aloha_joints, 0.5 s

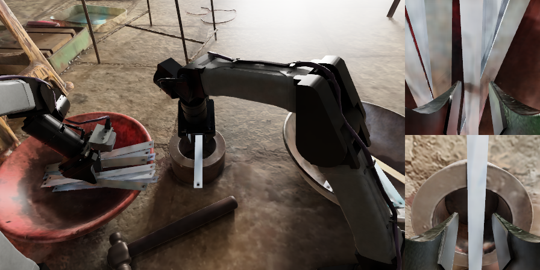R joints 43 130 115 -58 20 46, 377 3 91, 44 -6 -89, -9 -100 2, 44. L joints 4 102 72 -68 31 101, 295 274 79, -9 -52 -85, -99 9 4, 36. Camera -86 20 576, 70 -5 -72, -10 -99 -3
[0.074, 1.784, 1.257, -1.185, 0.538, 1.767, 0.42, 0.758, 2.260, 2.004, -1.012, 0.352, 0.799, 0.51]

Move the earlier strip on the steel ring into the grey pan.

[0.075, 1.782, 1.286, -1.210, 0.545, 1.776, 0.42, 0.758, 2.261, 2.004, -1.012, 0.352, 0.799, 0.52]
